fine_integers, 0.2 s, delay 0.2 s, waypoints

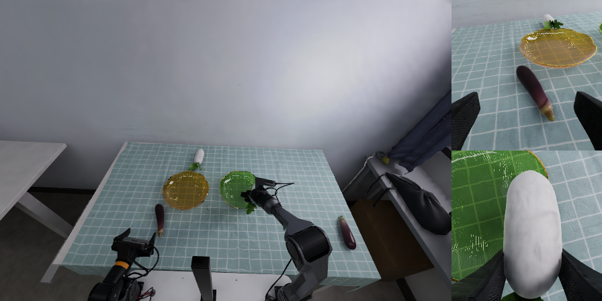R 378 -202 107, 45 -12 -88, -23 -97 2, 50. L 177 285 135, 93 -7 -36, -10 -99 -8, 100. Camera -110 -38 927, 70 -1 -71, 3 -100 3
37821,-20163,10662,29640,-3313,7286,4997,17653,28521,13461,-25806,2065,-17660,9980

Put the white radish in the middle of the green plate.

43199,-16159,10087,30429,600,7814,776,17654,28521,13465,-25805,2064,-17662,9980
